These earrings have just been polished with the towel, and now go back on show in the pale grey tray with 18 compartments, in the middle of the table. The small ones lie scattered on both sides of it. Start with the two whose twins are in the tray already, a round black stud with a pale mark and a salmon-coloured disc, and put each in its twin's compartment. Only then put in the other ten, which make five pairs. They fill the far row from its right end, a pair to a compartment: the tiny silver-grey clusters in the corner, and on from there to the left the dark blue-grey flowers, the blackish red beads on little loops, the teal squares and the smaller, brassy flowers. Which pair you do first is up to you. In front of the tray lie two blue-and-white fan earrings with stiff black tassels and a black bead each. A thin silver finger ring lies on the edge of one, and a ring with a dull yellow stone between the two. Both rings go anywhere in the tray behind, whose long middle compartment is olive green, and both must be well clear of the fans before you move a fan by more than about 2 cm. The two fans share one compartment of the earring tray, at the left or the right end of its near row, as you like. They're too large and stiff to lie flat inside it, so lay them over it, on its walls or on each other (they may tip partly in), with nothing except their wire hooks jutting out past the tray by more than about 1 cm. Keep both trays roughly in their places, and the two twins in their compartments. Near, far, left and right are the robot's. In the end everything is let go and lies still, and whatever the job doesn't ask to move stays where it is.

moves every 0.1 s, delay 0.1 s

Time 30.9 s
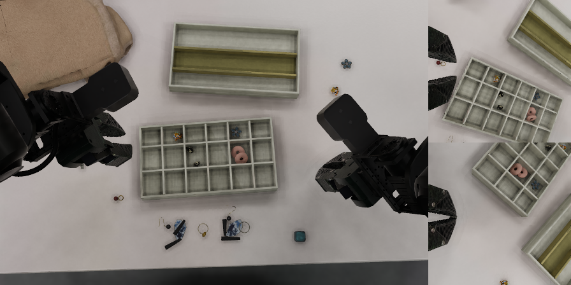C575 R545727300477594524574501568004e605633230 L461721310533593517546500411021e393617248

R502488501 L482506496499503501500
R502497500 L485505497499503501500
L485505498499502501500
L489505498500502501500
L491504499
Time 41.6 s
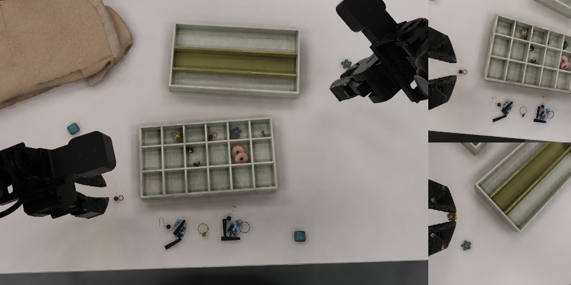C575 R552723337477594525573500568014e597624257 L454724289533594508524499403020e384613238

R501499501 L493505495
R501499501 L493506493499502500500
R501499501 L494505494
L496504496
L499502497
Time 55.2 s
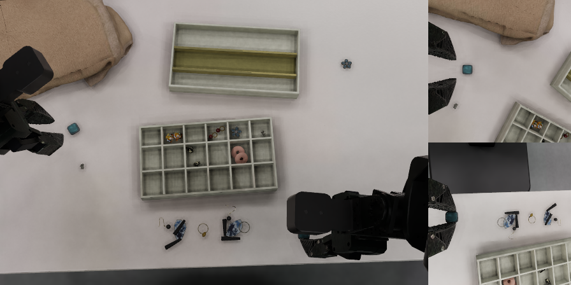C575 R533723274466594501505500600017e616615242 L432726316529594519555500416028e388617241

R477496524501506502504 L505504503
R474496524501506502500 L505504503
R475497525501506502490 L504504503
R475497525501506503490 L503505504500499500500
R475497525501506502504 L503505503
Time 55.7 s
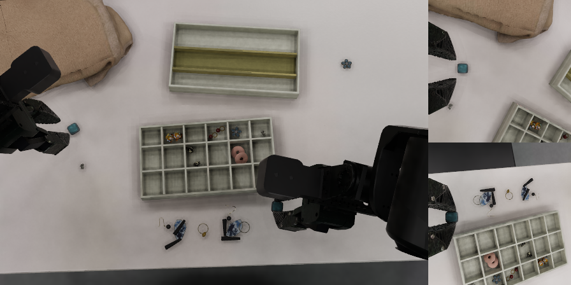C575 R523721285464593506515499599017e608621247 L434728317529594518555499416028e390618242

R475498524501506502500 L504505503
R473498524500505503490 L503506502
R476498524500506502490 L503506502
R476498525501506502504 L502506502
R473499524501506502500 L503506502
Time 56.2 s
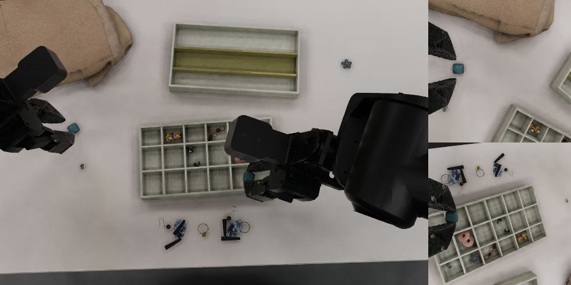C575 R511720297462592511526499597017e598627252 L435731318529594518556499417028e392620243

R475501524501506502490 L503507502
R474501524501506503490 L502506501
R475502524500506503504 L501504501
R474504523500506502500 L501503501
R474505523501506502500 L502504502
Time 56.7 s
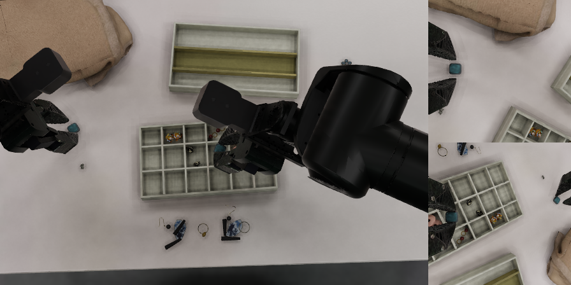C575 R500721308460590516536499593017e587632256 L436734319529594518556499417028e394622244

R478508518501506502490 L501503501
R483511515500506502490
R489513507499504502504 L500501500500500500481
R493512503500503501500e489509493 L500501501500500500481
R497508499500502501514e494507493 L501501500500500500485
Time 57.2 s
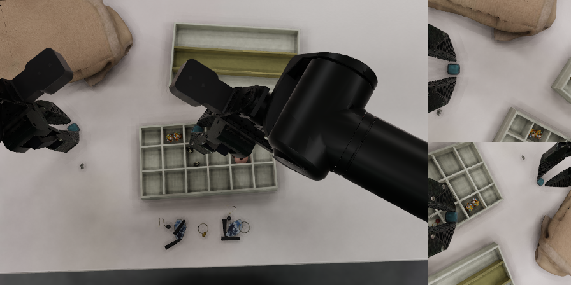C575 R492725317459589521545499590017e577635257 L436735319529594519556499417021e394622244

R496505495499501501509 L501500500500500500494
R499500497499500500507 L501493500500500500494
R500496498 L501487500500500500493
R498484499 L499474502
R499474501 L498465504
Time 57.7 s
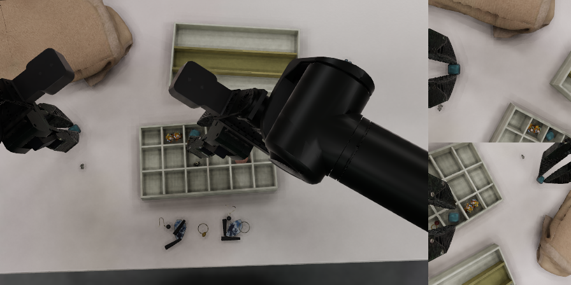C575 R491725315459589521545500589025e576636256 L437732318529594517555499417017e393621244

R499481503 L499474506501500500504
R500493503 L499489505
L499498502500500500490
L498499501
L498499502500499500504
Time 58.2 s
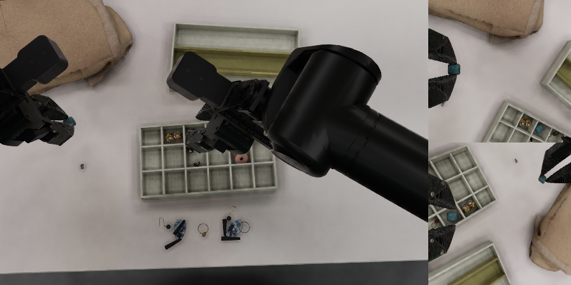C575 R491719316459589521546500589025e577635257 L437725319529594518555499417017e390618244

L498499502
L499498502
L500499502
L500499501
hold
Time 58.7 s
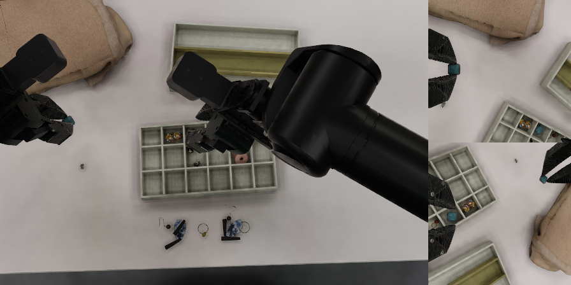C575 R491719316459589521545500589025e577635257 L437724319528594518556499417017e391618244

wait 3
R509500502500502500500 L508499499
R517500505500504500500 L516498498501499500500
R527500509500506500506 L528496497501499499500
R531499511500507500506 L533497495500498499500
R533499512500507500500 L535497495
R532499511500507500500 L535497495500499499500
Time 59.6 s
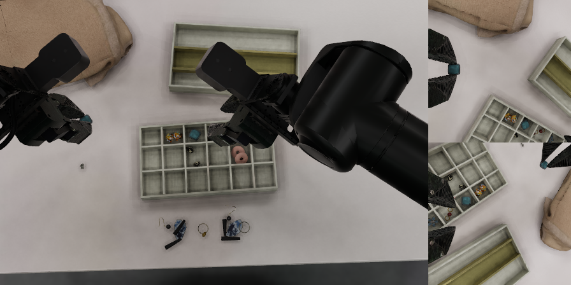C575 R502719320461589524553500585029e583635255 L446723319527594520559500419017e393620245

R533500511500507500500 L534497495500498499500
R533500511500507500500 L535497495
R533500511500507500500 L535498495500498498500
R533501511499507500500 L535499495
R534502511499507500500 L534500494500498499500
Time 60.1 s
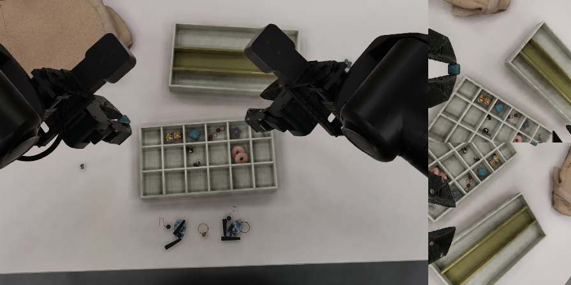C575 R518719326465589528562500578030e590633252 L462721318528594522562500421017e400625248

R534502512500507500500 L535500495
R534502511500507500500 L535501494500498499500
R534502511500507500500 L534503494e524517499
R534502512500507500500 L534506494499498498500
R534503511499507500500 L534508494500497498500
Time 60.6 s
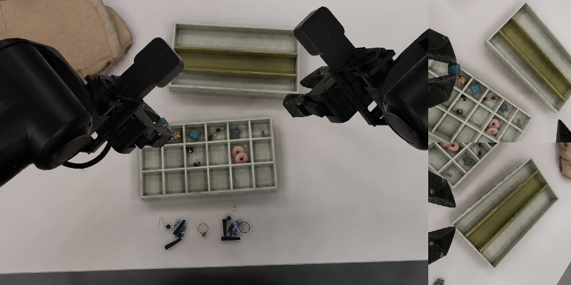C575 R534720333469589532571500570030e595631250 L478721317527593524564501423017e410632249

R534504511499507500500 L526511494
R533503513500507500500 L523514493499498499490
R533503513500507500500 L512513497500498500504
R533504513500507500500 L508511497
R531505514500507500500e498501500 L502508499500499500514
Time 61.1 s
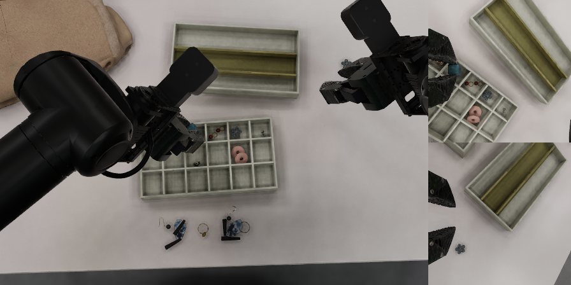C575 R550723338473590534579500562030e598629250 L488726316528593525567500426017e419637249

R526504514501506500500e496502501 L502505498499500500509
R512503508500504501500 L501503498499500500507
R508505505500503500500 L501498499
R508504508500503500500 L501494499
R505502508 L502495500
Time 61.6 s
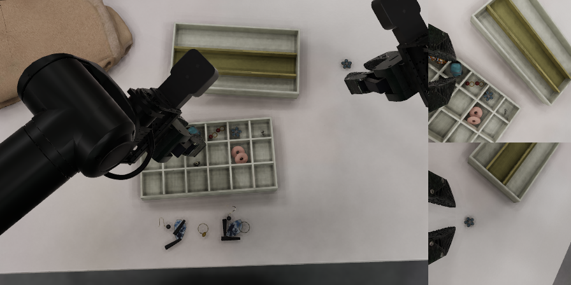C575 R561726343477590536583500555030e597629250 L489727316527593524568499426025e420637249

R500499506 L501493500
R497498503 L500491500
R497498501 L500490501
R497498501 L499492501
R497499501 L500492501
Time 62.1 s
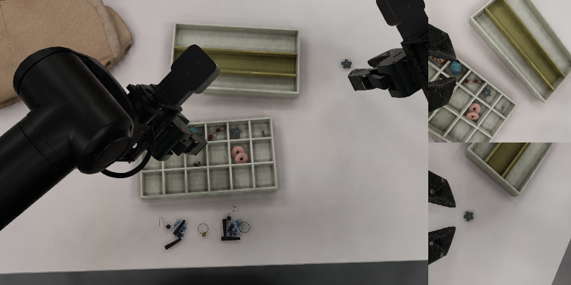C575 R562726344477590536584500554030e597629251 L489723315528593524568499426025e419637249

L500492501e495495505
L500492501e495494505
L499495502
hold
hold
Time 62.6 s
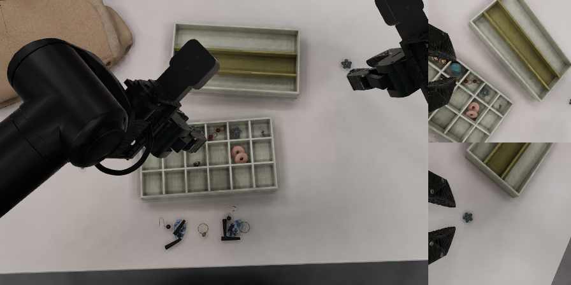C575 R562726344477590536584500554030e596629251 L489720316528593525568499426025e418636250

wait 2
R496507507 L492499497500498500500
R493514514 L484499494500497500500
R491518513 L472501491499495500496
R492518511 L468501488499494501500
R496513506 L466502488499494501500
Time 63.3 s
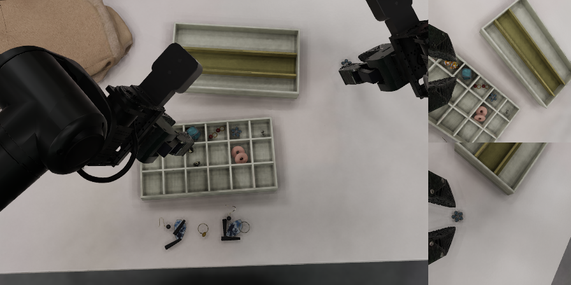C575 R559731349477590537584500554030e591630255 L482719313526593526571500430024e413636246

R497507502 L468502487499494500500
R500503501 L466503488499493500500
L467503487499494500500e475492483
R501501499500500500479 L467504487499494501500e475490484
R500501499500500500479 L465504488500494502500
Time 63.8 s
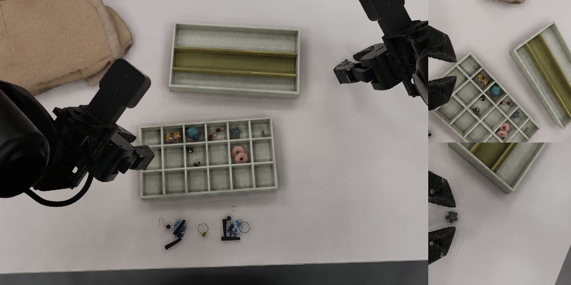C575 R558734350476590537584500554028e587630257 L466720307523593528578499438022e402634236

R501501499500500500484 L468505487500494501500
R501501499500500500493 L467506487499494500500
R501495499500500500493 L467507487499494500500
R501489499500501500493 L468507488499494501500
R502490500 L480506490499496500500
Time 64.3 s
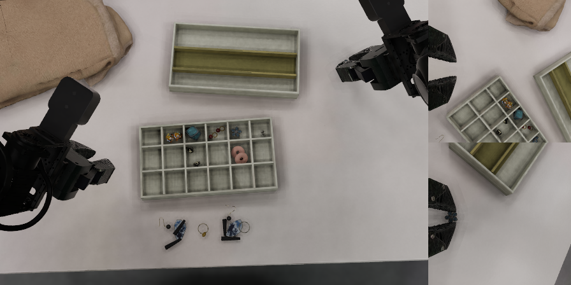C575 R558732350476590537584500554017e588630257 L450721302519594530584500446022e393630228

R502487500 L486505494499497500500
R502484499 L488505495
R501482502 L487505495499497500500
R501486502 L487505496
R502489501 L490504496500498501500
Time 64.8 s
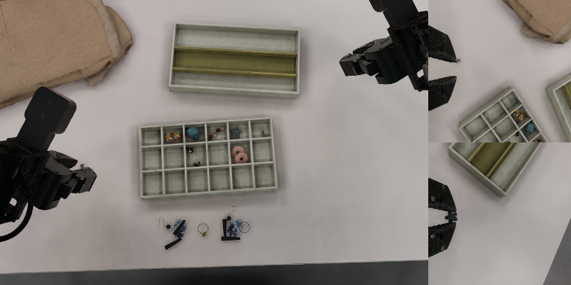C575 R558726350476590537585500553017e591629256 L444723299518594530587499451022e390628224

R502493501 L493503497
R502496501 L495504497
L494504498500499500500
L492505498499498500500
L492506497
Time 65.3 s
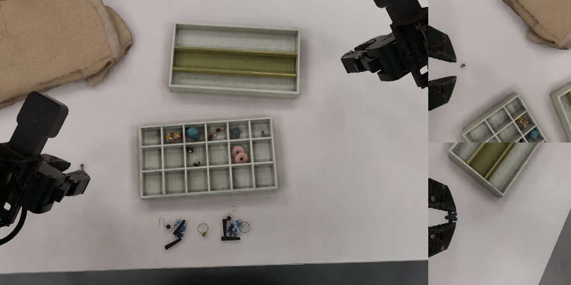C575 R558723350476590537584500553017e592629256 L441725298517594530588500452022e388627222

L493504498
L495503498
L498502498
L499502499
L499502499
